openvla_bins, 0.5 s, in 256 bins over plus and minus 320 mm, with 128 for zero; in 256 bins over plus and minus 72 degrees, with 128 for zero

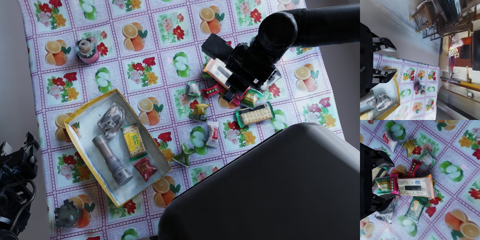R 165 -93 866, 2 17 99, 64 -76 12, 73. L -389 56 717, -29 -54 79, 92 -39 8, 50. Camera 890, 0 -20 -98

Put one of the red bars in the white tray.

132 129 138 130 128 123 173 128 128 128 128 128 128 122
